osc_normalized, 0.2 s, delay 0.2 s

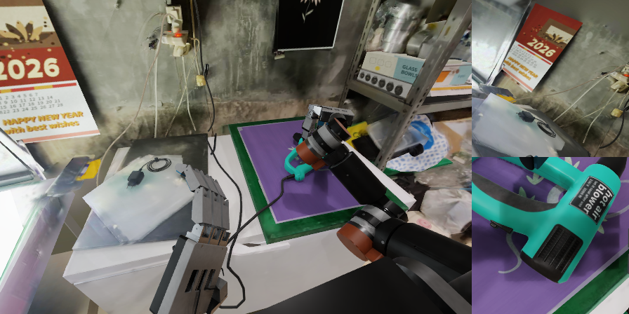R 674 -556 140, -6 14 -99, -25 96 15, 105, tips -100 -44 147, -140 -169 142, -112 -186 140, -84 -204 137. L 413 7 172, 83 51 -22, 38 -23 90, 139, tips -106 37 147, -154 200 130, -124 217 129, -92 230 129. Base. Head -20 38. Camera 122 -20 576, 75 -27 -61, -33 -94 1

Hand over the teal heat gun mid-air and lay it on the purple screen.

[-0.020, 0.015, 0.066, 0.000, 0.000, 0.000, -0.52, 0.000, 0.000, 0.000, 0.000, 0.000, 0.000, 0.000, 0.000, 0.000, 0.000, 0.000, 0.000, 0.000, 0.000, 0.000, 0.000, 0.000, 0.000, -0.96, 0.000, 0.000, 0.000, 0.000, 0.000, 0.000, 0.000, 0.000, 0.000, 0.000, 0.000, 0.000, 0.000, 0.000, 0.000, 0.000, 0.000]
